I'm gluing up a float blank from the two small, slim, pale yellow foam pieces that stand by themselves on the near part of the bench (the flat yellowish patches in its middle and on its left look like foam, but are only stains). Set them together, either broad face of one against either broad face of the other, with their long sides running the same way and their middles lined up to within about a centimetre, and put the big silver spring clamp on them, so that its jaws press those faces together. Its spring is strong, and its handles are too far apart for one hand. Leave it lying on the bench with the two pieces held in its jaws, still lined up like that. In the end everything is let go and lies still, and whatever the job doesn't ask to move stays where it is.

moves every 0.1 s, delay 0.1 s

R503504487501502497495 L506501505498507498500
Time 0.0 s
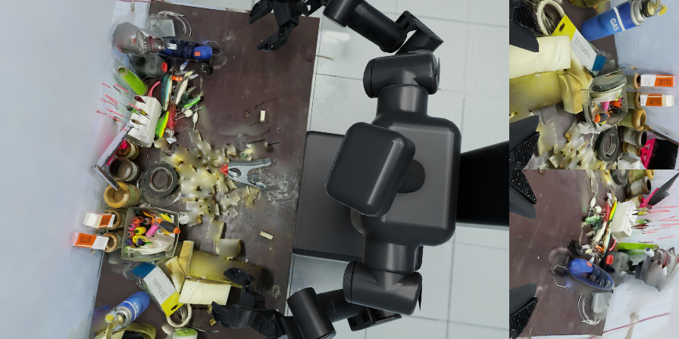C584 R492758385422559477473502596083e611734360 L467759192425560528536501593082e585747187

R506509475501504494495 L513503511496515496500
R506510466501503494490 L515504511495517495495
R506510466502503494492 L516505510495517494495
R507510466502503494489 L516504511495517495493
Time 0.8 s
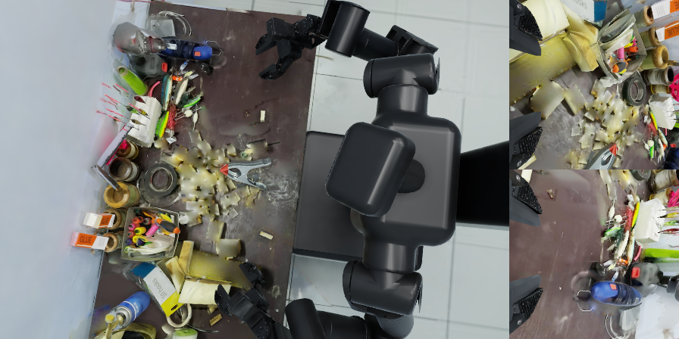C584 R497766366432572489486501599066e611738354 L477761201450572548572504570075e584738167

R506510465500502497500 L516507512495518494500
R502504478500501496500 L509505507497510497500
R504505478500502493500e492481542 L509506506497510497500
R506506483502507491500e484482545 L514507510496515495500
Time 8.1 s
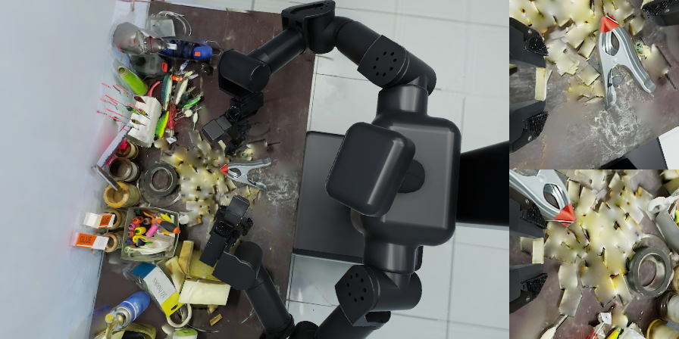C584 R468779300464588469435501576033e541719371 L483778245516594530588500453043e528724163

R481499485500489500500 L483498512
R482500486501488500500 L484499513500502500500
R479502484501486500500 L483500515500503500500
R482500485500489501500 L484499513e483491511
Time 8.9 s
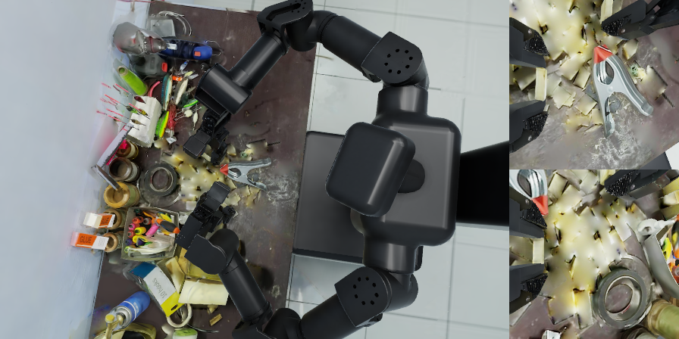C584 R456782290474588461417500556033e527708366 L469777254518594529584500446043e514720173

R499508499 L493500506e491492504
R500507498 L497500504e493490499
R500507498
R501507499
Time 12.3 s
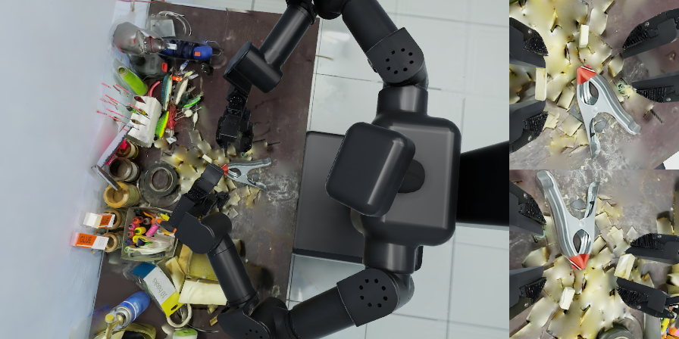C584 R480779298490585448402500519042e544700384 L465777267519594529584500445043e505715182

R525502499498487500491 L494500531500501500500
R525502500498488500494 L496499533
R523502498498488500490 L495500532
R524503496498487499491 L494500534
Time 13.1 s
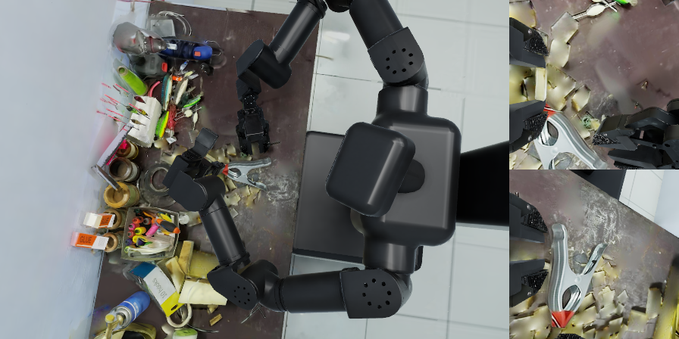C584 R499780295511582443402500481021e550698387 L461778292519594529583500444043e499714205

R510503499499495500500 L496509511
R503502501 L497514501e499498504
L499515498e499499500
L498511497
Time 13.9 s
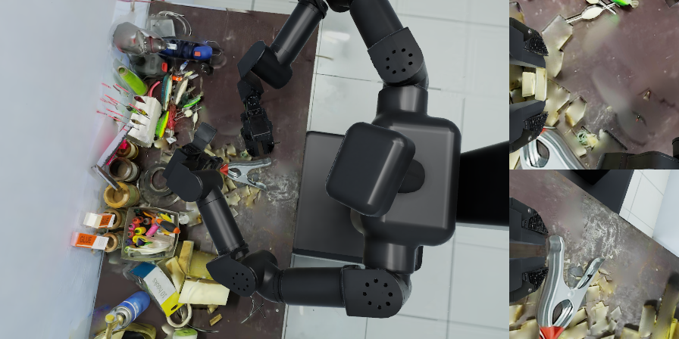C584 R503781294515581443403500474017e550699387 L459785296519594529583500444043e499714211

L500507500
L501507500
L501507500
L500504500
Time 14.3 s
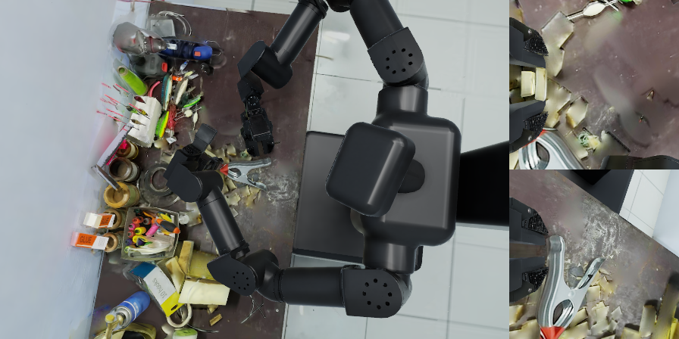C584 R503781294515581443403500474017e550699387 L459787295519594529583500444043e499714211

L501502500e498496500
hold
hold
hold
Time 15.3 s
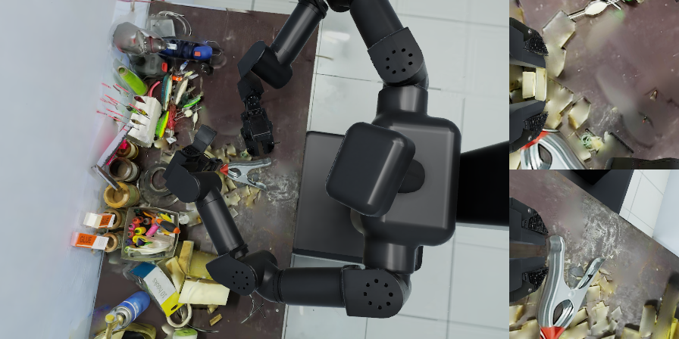C584 R503781294515581443403500474017e550699387 L458788295519594528583500444043e499713211

L498501497
L499501498
L500500499500500500515
L500500499500500500514
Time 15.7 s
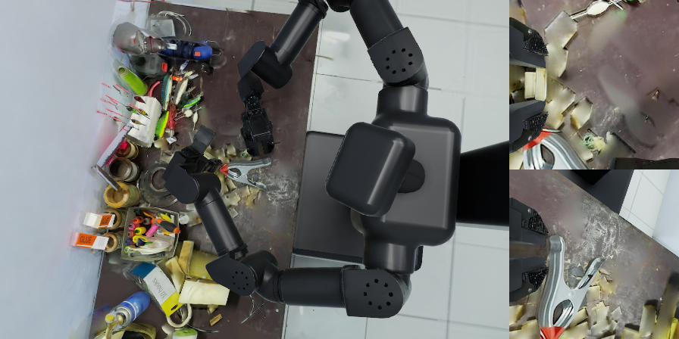C584 R503781294515581443403500474017e550699387 L458788294519594528582500443044e499713211

L500500500500500500511
L500500500500500500505
hold
hold
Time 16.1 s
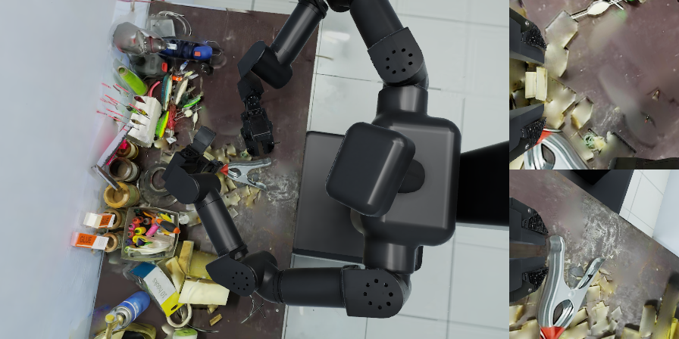C584 R503781294515581443403500474017e550699387 L458788294519594528582500443056e499713211

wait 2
L500494500
L500488500
L499490500
L500496500
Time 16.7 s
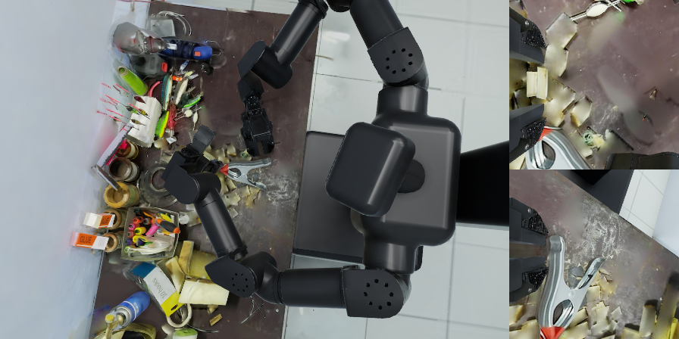C584 R503781294515581443403500474017e550699387 L458786294519594528582500443056e498713210

L501500500
hold
hold
L502486499
L503472498
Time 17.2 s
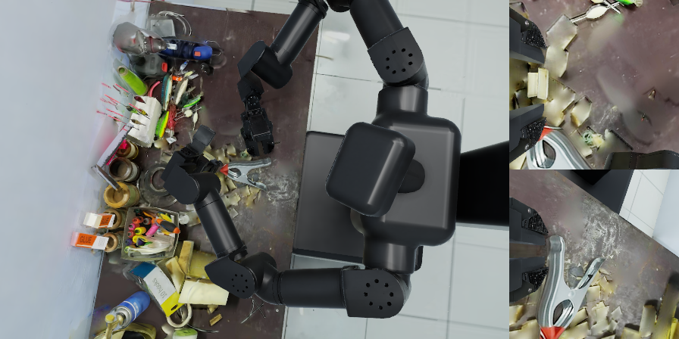C584 R503781294515581443403500474017e550699387 L458785294519594528582500443056e498712209

L510477490502495500500
L520491481504489499500
L524501479504489497500
L525502481504490497493
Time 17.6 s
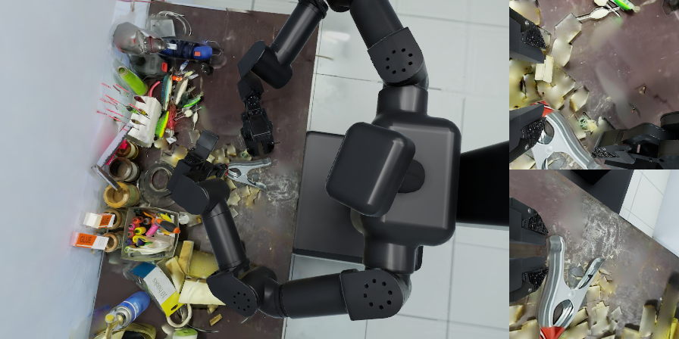C584 R503781294515581443403500474017e550699387 L463778289517593533588501452056e500713199

L526501479504489498493
L527502478504489498494
L528502479504489498493
L529502479504488498495
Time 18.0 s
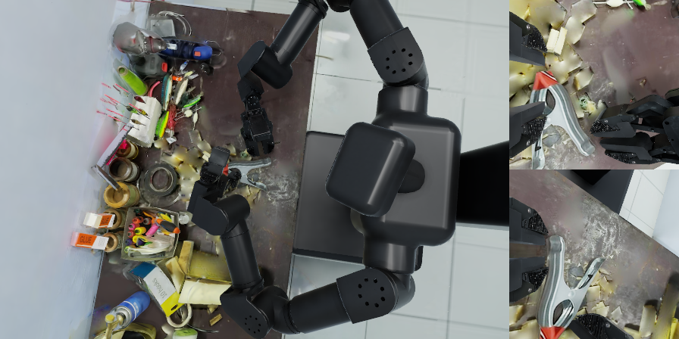C584 R503781294515581443403500474017e550699387 L474778280513590541594501467050e507720186

L528503480504489498500
L529503481505489498491
L531503481505487499492
L530503482504488499494
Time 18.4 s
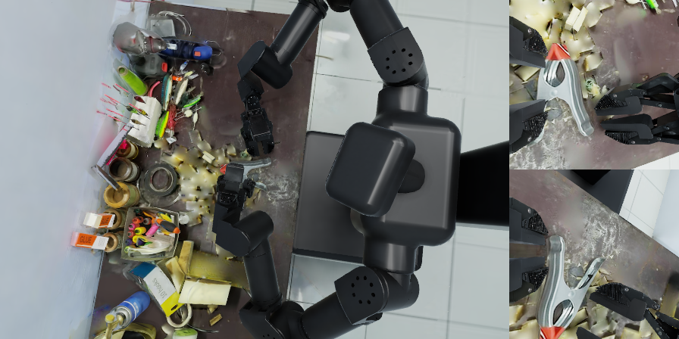C584 R503781294515581443403500474017e550699387 L485779272506587548599502485042e519726175

L531503483504489498490
L529503483505489499492
L528504484504490499494
L519503490502493499500
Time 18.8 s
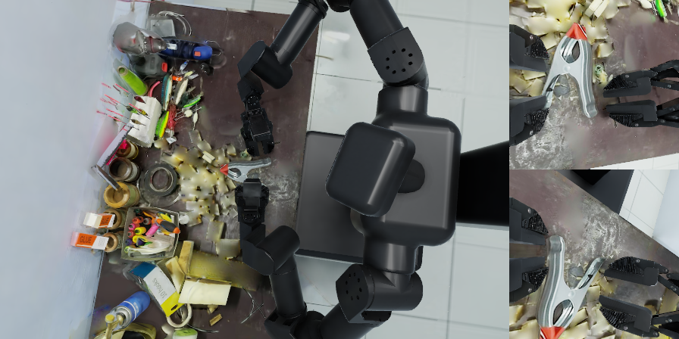C584 R503781294515581443403500474017e550699387 L496780266498584554600502501033e535732167

L515502493502495499492e527508495
L514501492502494500492
L516502493502494499494
L512502494502496499500
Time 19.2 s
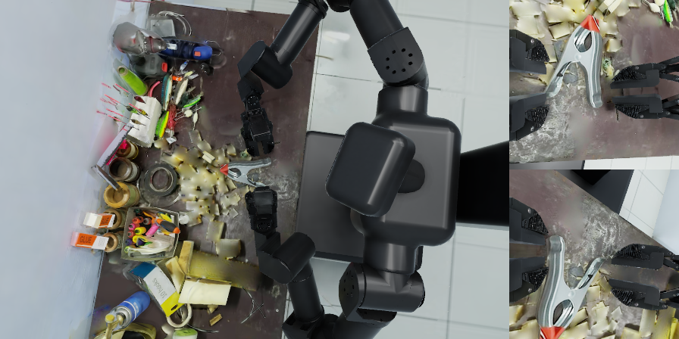C584 R503781294515581443403500474017e550699387 L502780262493583556599501510026e546735164

L508502495502497499500
L507501495501497500500
L506500496501497500500
L505501497
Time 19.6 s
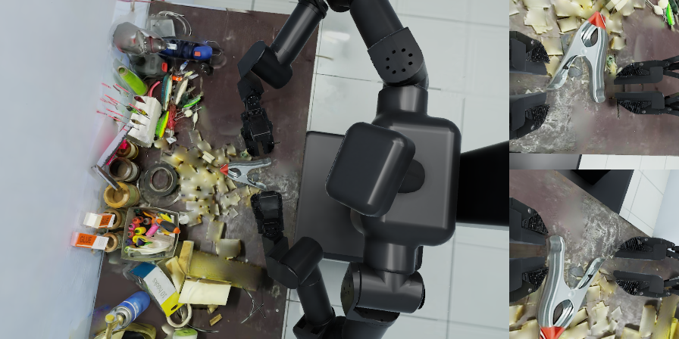C584 R503781294515581443403500474017e550699387 L506781261491582557599500515024e554736162

L504501497500498500500
L505500497501498500500
L505500498501498500500
L502501498
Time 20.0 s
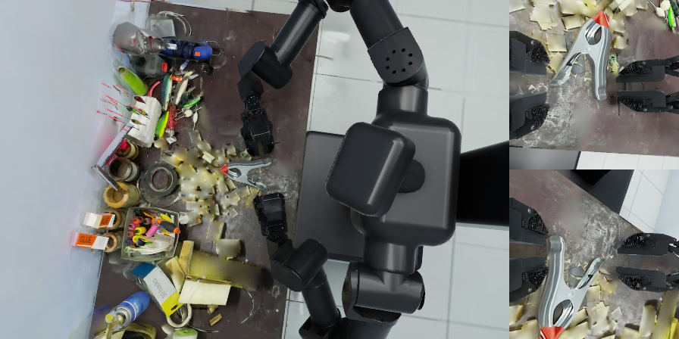C584 R503781294515581443403500474017e550699387 L508781259490581558598500517024e558736161

hold
hold
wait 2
Re507513498
Re514526496
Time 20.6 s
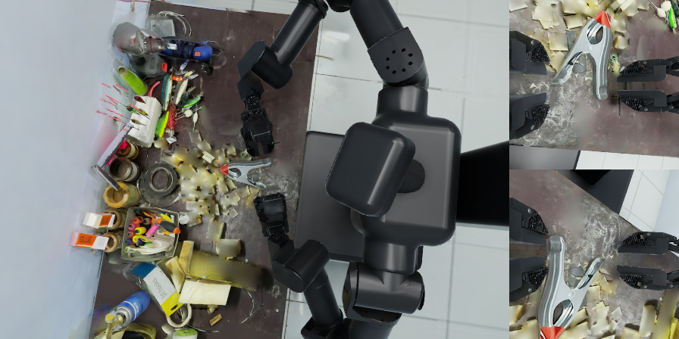C584 R503781295515581444403500474017e551700387 L508781259490581558598500518024e559736161

R501499497e517532493
R500498496e517532491
R500498496e516531489
R499498497e516530487
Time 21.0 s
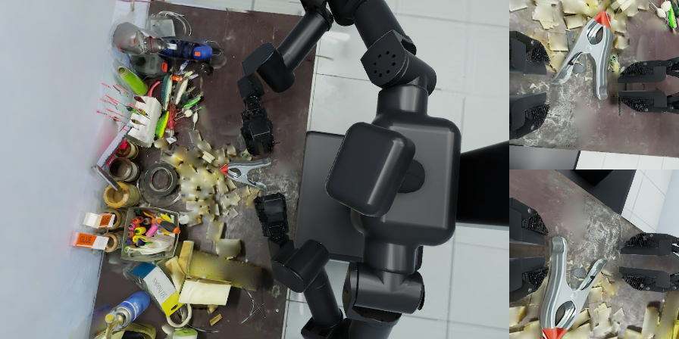C584 R503781295515582444403500474017e558712384 L508781259490581558598500518024e559736161

R500498497e516530485
R500498498e515529484
R500498498
R499499498
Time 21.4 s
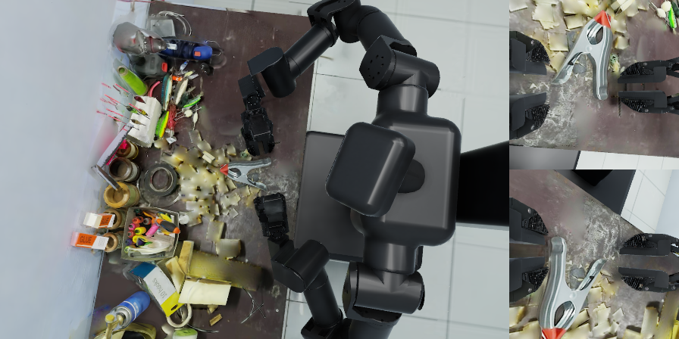C584 R503781295515581444403500474017e563723379 L508781259490581558598500518024e559736161

R498499499
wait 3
R500506498 L501506501
R500513498 L502513502
R503517498 L504517502
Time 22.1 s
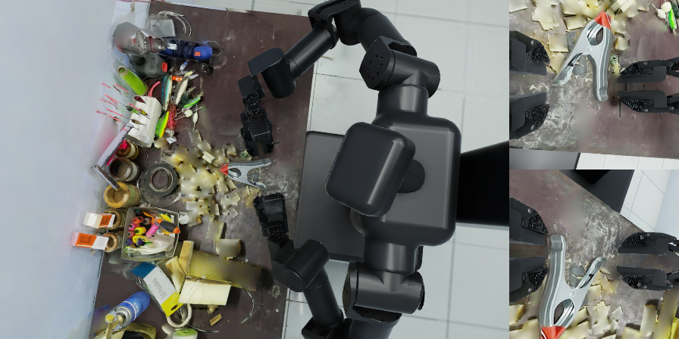C584 R502782294514581443403499475017e564724378 L508783259489581558598501518024e560736161

R503517498 L505516502
R503510495 L504510504
R503504492 L503503507
R503500491 L502499509
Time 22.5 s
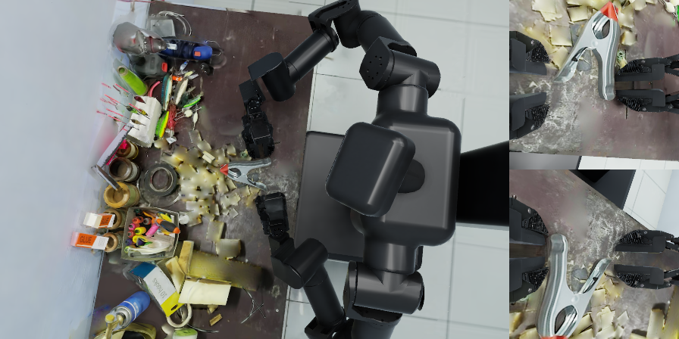C584 R503787293515581443403500475017e564726377 L509788260489581558598500518024e562736162

R503498491499499500500 L502497508501501500500
R502497491 L503497507
R502497490498499500500 L504496508502502500500
R504496488497498500500 L505494510503502500500
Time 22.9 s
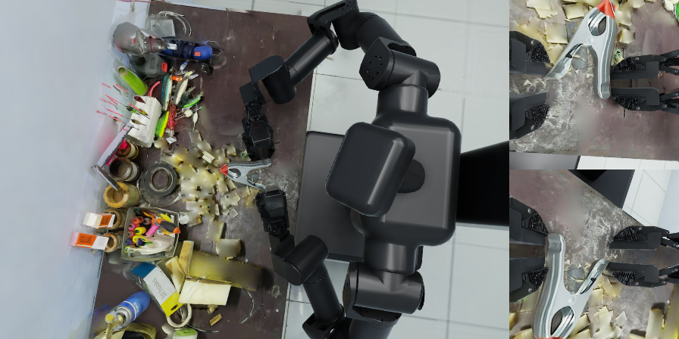C584 R503788292514581444403500475017e564726376 L509788262489581557598500518024e560737163

R505495486496497500500 L506493512504502500500
R505494484496497501500 L507492513504503500500
R506494483496497500500 L508491514504503499500
R506493482496497500500 L508491515504503499500
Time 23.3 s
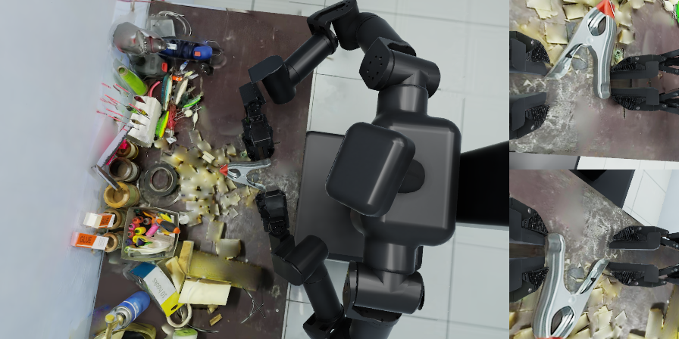C584 R503788292514581444403500475017e564727376 L509788262489581557598500519024e561737163

R507493481495497500500 L509490517505503499500
R508493481495498500500 L510490517505504500500
R508493480495499500500 L510490518505504500500
R509493480495500500500 L511490519505504500500
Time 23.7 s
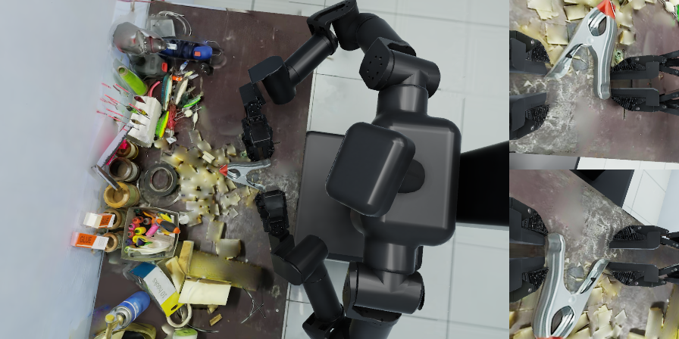C584 R503788291514581443403500476017e564727376 L509788262489581557598500519025e560738163

R510493479495501500500 L512490521505504499500
R511493479496502500500 L513489522505504499500
R512492479496501500500 L514489522506504499500e504506508
R513492479495500500500 L514489522506504499500e505506508
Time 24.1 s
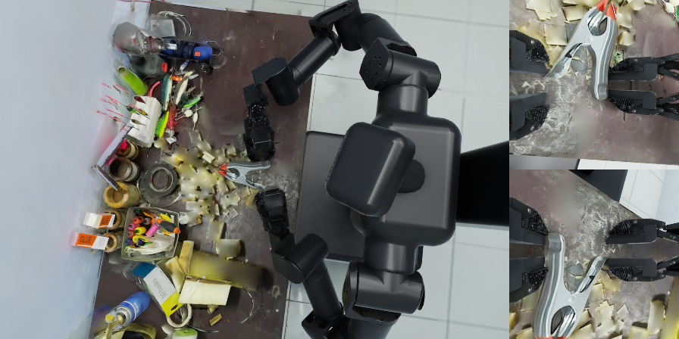C584 R503788290510581443402499482017e566727376 L508788262488582557598501520025e560738164

R513492479495501499500 L514489523506504499500
R513492478495501499500 L515489523506504499500
R513492478495500499500 L514489523505504499500
R514492477495500499500 L514489523505505499500
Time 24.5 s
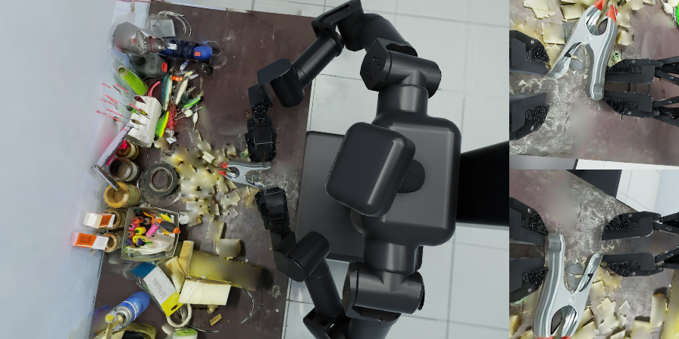C584 R504788290506581442401499489017e568728376 L509788264487581557598501521025e561739166

R514492477495501499500 L514488523506505499500
R514492477495500499500 L513488523506504499500
R514492476495500499500 L513488523506504500500
R514492476494500499500 L512488523505504500500
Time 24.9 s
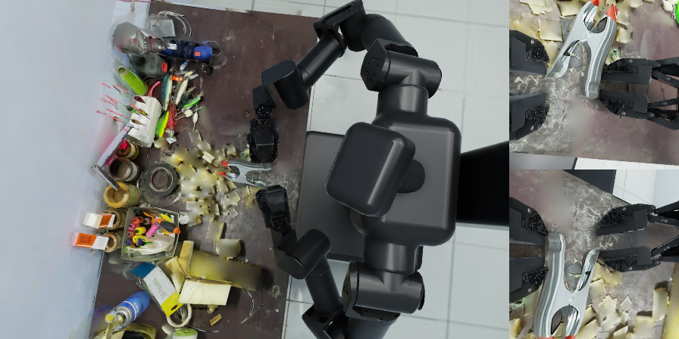C584 R504788289503582442400500495017e570728376 L509788265487581557598501521025e560740167

R515492476494500499500 L512488523505504500500
R515492475495500499500 L512488523506505499500
R515492475495500498500 L511488523506505499500
R515492475495500499500 L511488523506504500500
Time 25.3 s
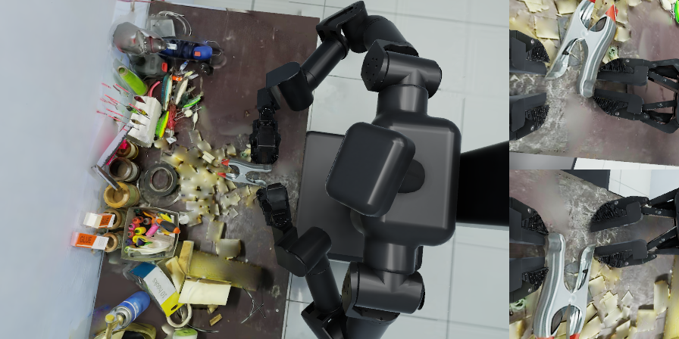C584 R505788288499582442400500502017e571730375 L510788266487582556598501521025e560741168

R516492475494500499500 L511488523506504500500
R516492474494500498500 L511488522505504500500
R516492474494500498500 L510488522505504500500
R516492476495497499500 L510488521506504500500e503506509
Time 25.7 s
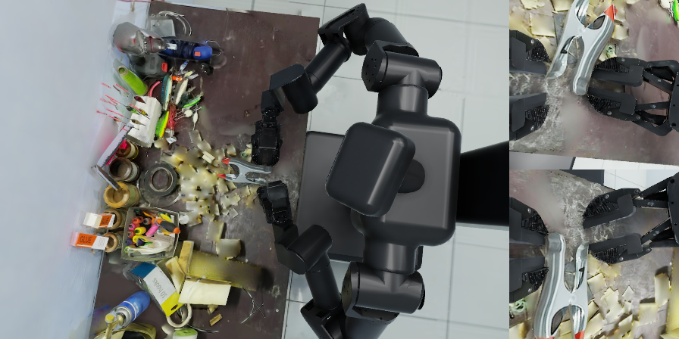C584 R505788286495581442400500509017e573731374 L510788268487581556598501521025e559742170

R515492478495495499500 L509488519506504500500e504505508
R515492478495495498500 L508488519505504500500
R515492478495495498500 L508488519505504500500
R514492478494495499500 L508488518505504500500
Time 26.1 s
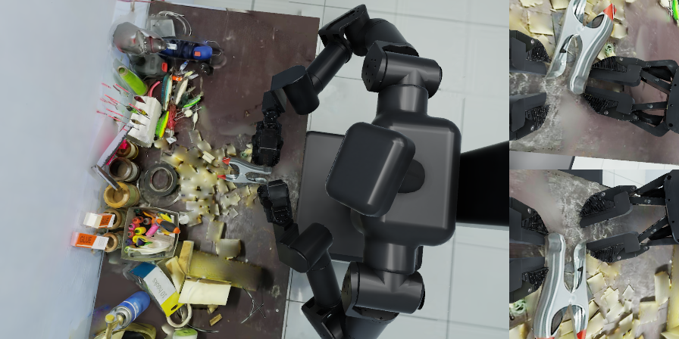C584 R505788286494582442401500510017e573731374 L510788269487581557598501521025e560742171

R515492478494495499500 L508488517506504500500
R515492478495495499500 L508488518506504500500
R514492479495495498500 L508488518505504500500
R514492479495495498500 L508488517505504500500
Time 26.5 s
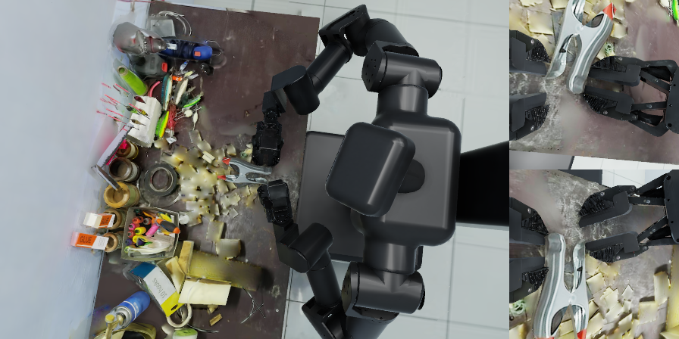C584 R505788286494581442401499510017e574731374 L511788269487581557598501521025e560743171

R515492478495495499500 L508488517505504500500
R515493478495495499500 L508488517505504500500
R515493478495495498500 L508488517505504500500
R512493482495495498500 L505488520505504500500
R509493485495495499500 L503488522505504500500
R504493488494495499500 L498488525505504500500
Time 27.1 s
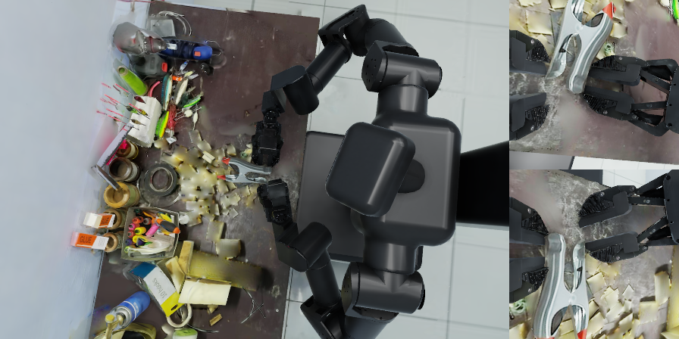C584 R505788286494582442400499510017e573731374 L510788269488582557598501520025e558743172

R501493491494495498500 L495488527505505500500
R497493492495495498500 L492488528505505501500
R497493490496495499500 L492488527505504501500
R501493487495495499500 L496488524505504500500
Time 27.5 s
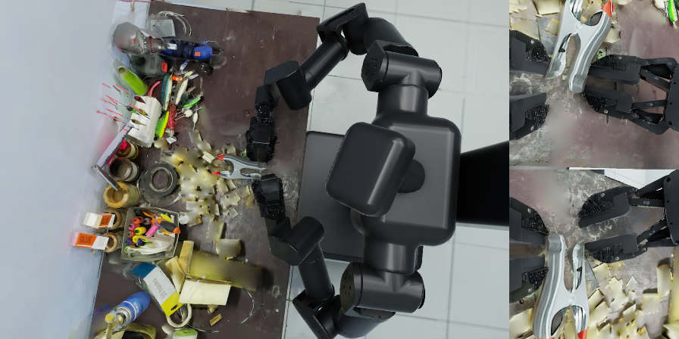C584 R500788290494581442400500509017e571730374 L505788273488581557598500519025e553744175

R503493485495495499500 L498488523505504500500
R504493484495496499500 L498488522505504501500
R504493483495496499500 L499488521505504501500
R505493483495495499500 L501488521505504501500
